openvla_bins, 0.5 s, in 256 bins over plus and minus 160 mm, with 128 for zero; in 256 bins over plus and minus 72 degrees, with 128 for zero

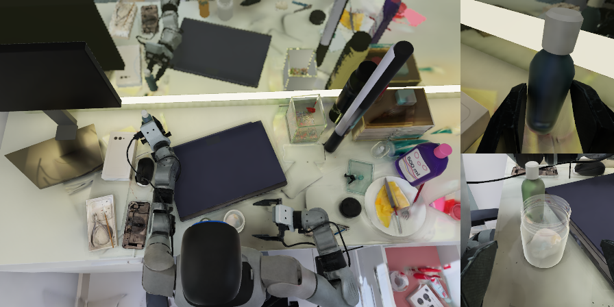R 73 189 932, -95 6 31, 6 -93 37, 82. L -269 -104 1079, -46 -75 48, 87 -48 8, 32. Camera 1036, -1 -36 -93

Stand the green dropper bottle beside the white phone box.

128 128 128 128 128 128 254 128 133 140 128 128 128 0
